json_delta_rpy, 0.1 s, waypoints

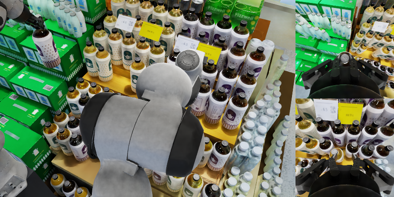R 643 -243 266, 57 6 -82, 9 -100 0, 52. L 497 434 425, 56 14 -82, 25 -97 0, 28. Camera -91 -405 996, 58 30 -76, 46 -89 1

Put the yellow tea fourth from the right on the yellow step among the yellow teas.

{"right": {"position": {"x": -8.9, "y": 20.9, "z": -2.4}, "rotation": {"roll": 0.0, "pitch": 0.1, "yaw": 0.1}}, "left": {"position": {"x": 0.6, "y": -0.6, "z": 0.2}, "rotation": {"roll": -0.1, "pitch": -0.3, "yaw": -0.5}, "grip": 0.00}}
